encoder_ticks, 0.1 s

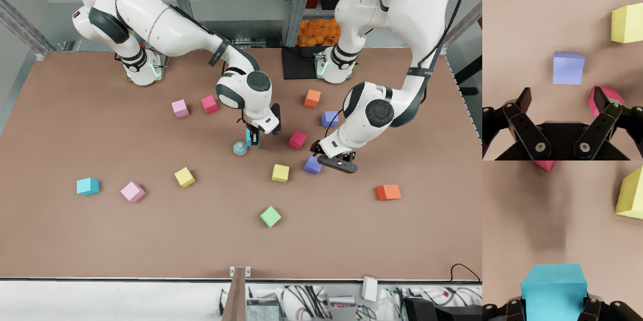R joints 39 45 21 -79 -18 122 -26, 432 68 110, 2 0 -100, 100 0 2, 56. L joints -9 15 -9 -121 2 135 2, 544 356 142, -2 -2 -100, -35 -94 2, 88. Camera 830 28 935, -33 -2 -94, 0 100 -2
2486,2556,2286,1145,1838,3435,1748,56,1944,2214,1947,667,2069,3585,2067,88

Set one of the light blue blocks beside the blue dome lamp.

2514,2674,2277,1283,1828,3409,1730,16,1925,2271,1950,647,2111,3668,2061,88
